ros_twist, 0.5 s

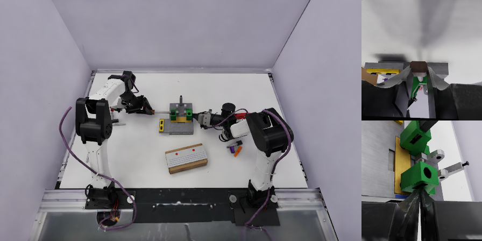R 389 -63 65, 29 94 -18, 73 -9 68, 0. L 423 169 52, -1 -33 -94, 100 -1 0, 24. Camera -109 13 853, 51 -1 -86, -1 -100 1

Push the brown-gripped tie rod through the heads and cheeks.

right_twist: {linear: {x: 0.000, y: 0.000, z: 0.000}, angular: {x: 0.00, y: 0.00, z: 0.00}}
right_gripper: {position: 0.000}
left_twist: {linear: {x: 0.001, y: -0.025, z: -0.001}, angular: {x: 0.00, y: 0.00, z: 0.00}}
left_gripper: {position: 0.000}
